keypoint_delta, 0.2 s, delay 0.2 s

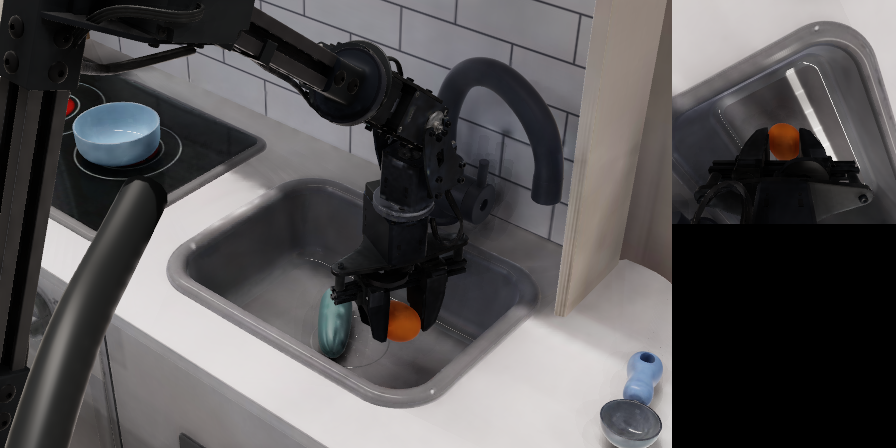R 43 498 594, -1 100 -1, -92 -2 -39, 29. Camera 548, 0 58 82, 100 0 0

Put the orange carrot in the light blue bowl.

R501493502491500496515501506
